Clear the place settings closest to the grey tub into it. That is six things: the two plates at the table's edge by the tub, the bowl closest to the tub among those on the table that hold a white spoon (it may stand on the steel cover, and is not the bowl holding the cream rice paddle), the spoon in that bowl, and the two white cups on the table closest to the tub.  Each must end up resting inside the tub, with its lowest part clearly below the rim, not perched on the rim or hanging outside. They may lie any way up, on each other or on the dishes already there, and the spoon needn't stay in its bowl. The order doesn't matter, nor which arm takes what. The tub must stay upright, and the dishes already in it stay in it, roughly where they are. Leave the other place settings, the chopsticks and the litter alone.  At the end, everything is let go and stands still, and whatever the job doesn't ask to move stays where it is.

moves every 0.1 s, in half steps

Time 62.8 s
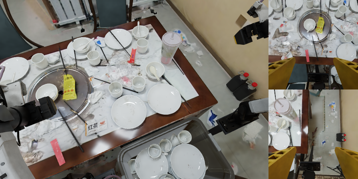C562 R617620377480588544592501539094 L415622294479588543591501542094

L523516500499514508491
L547534497500528517491
L565542495500540525486
L569538490502544530490
L565538490502544532486
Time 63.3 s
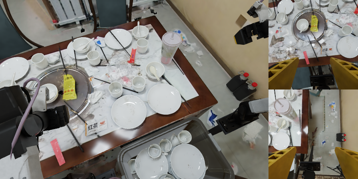C562 R617620377480588544592501539094 L427631294480586548597510522074

L563544490499544534490
L562544492499542534485
L560544493499542534490
L558542492499540534486
L555544493499540534490
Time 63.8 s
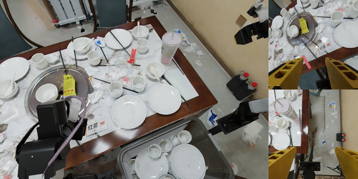C562 R617620377480588544592501539094 L442641293482582554596528490051

L554544495501540534486
L553542495503540535490
L554542495503538535490
L554542495503538535495
L554542497503536535500
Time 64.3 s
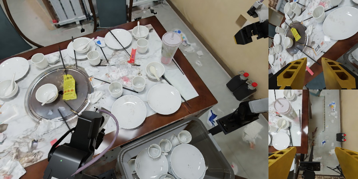C562 R617620377480588544592501539094 L458652292485579559581545461035

L551540499505536534500
L552538501506536532500
L554540502505538534500
L557542500505538534500
L557544500505538534500
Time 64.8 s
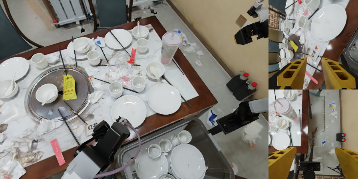C562 R617620377480588544592501539094 L472661291489576565557558441035

L557546500505540534500
L558546499505540535500
L559542499505542534500
L559544499505542534500
L559544499505542535500
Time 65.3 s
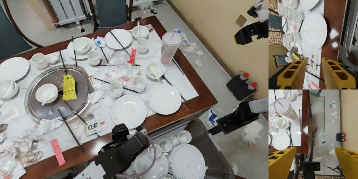C562 R617620377480588544592501539094 L487672291495573568526566430035

L554542497504540533500
L537528498504530527500
L515528505504518518500
L502530511505508510500
L496532511503504510500
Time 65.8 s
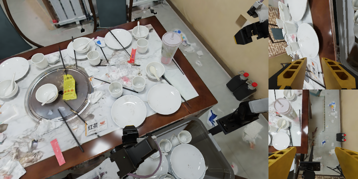C562 R617620377480588544592501539094 L494679291498572569508569428035

L493530508501502509500
L493524508502502505500
L491522508
L491518508
L494518506
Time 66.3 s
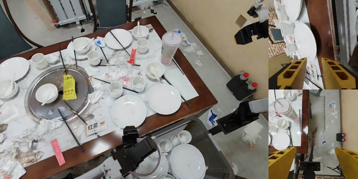C562 R617620377480588544592501539094 L494684292498572569506569428035

L494518506
L494520504
L494518504
L495512502
L495506502
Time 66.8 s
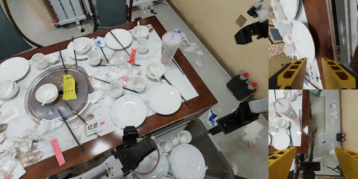C562 R617620377480588544592501539094 L494686293497572569506569428035

L495502502
L497502503
L497502501
hold
hold
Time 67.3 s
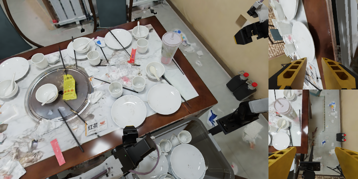C562 R617620377480588544592501539094 L494687293497572570505570428035

hold
hold
L499524508
L497542514
L492548510
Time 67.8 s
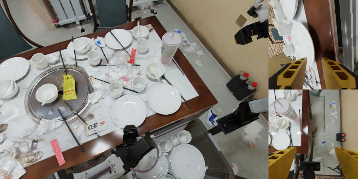C562 R617620377480588544592501539094 L494691295497571571507571430035

L492532510496502507500
L498516518
L500506525
L502502524
L507500522
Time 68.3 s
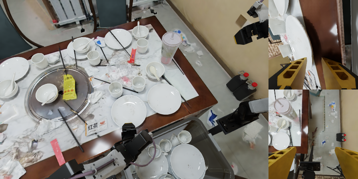C562 R617620377480588544592501539094 L491694299495571570505570429035

L511498517
L511498517499504497487
L511500518499502497487
L512500521499502497494
L514496522
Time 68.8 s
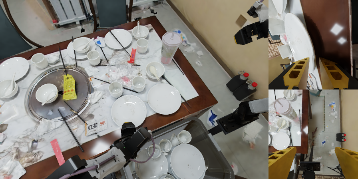C562 R617620377480588544592501539094 L491696302494571570505570429022

L516496516
L516496510
L516496508
L514496507
L514496507
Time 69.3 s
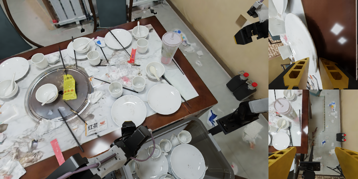C562 R617620377480588544592501539094 L491696303494571570504570429022

L513496505
L511496504
L508496503
L504496501
L501496503
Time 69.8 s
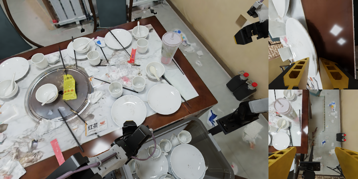C562 R617620377480588544592501539094 L493695303497572569505569428022

L499496502
L499496502
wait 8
L500498500503500499478
L500498500503500499478
L498498499500500500490
L499502497498500499490
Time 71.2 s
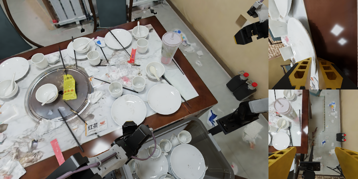C562 R617620377480588544592501539094 L493695304496571570505570429011

L499502496498502499490
L505482479504502499490
L510462463511502499490
L513430456517500500490
L511412455522496499492
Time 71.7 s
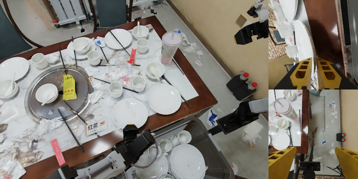C562 R617620377480588544592501539094 L494688297496569572500572431008

L526430456521510494493
L548446464521522488493
L557464463518532489493
L548482457513538498493
L545492456510542501493
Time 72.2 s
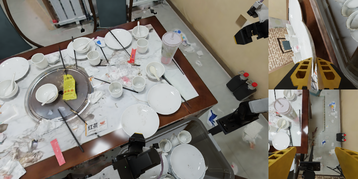C562 R617620377480588544592501539094 L504682286516565574490576436008

L549492455510546501493
L553490455510548501493
L555492456510548501493
L557494458508550501493
L559494459508550501493
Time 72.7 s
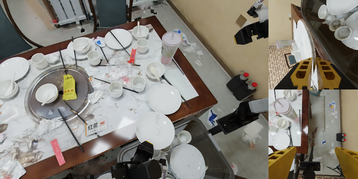C562 R617620377480588544592501539094 L516681277541563566471578444008

L560498459508552503493
L565502459508552503493
L565518459507554504493
L565532459505556504493
L562544460504558506493
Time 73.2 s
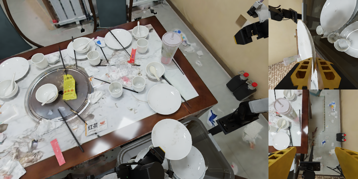C562 R617620377480588544592501539094 L530683270562560551457580459008

L562552462504558506493
L559560463504558506493
L555562468505556504493
L552560471503554503493
L549548474502548501493
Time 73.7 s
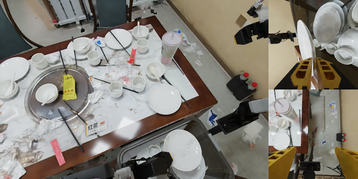C562 R617620377480588544592501539094 L540697265572562530442578476007

L550530477503544497493
L549502485503532491493
L549492492504526489493
L544492494502522488493
L542496495501520490493
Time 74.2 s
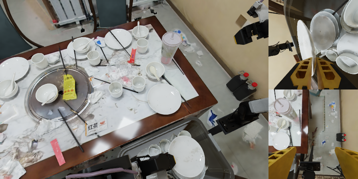C562 R617620377480588544592501539094 L545703262575563517438577486007

L537496496501518490493
L535494495501518490493
L537494498501516490493
L535494497501516490493
L535492497501516490493
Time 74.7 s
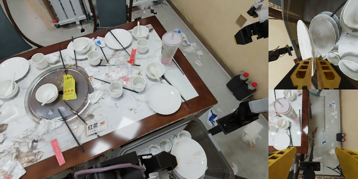C562 R617620377480588544592501539094 L548705262576564512437577491007

L530488498499512489493
L526484498499510489493
L523484500499508489493
L521484501499506489493
L521484501499506489493
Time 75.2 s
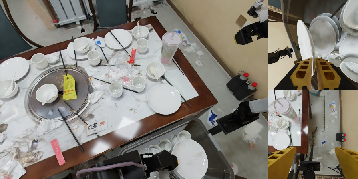C562 R617620377480588544592501539094 L549706261577563509437578493007

L521484501499504489493
L517486500501504492493
L509492499
L503498499
hold
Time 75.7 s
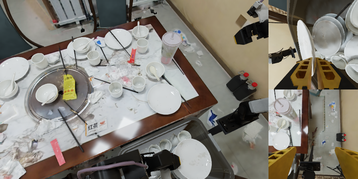C562 R617620377480588544592501539094 L551704261580560508440580494007

hold
hold
hold
L503520497
L507542492499500502493
L507560486498500506493
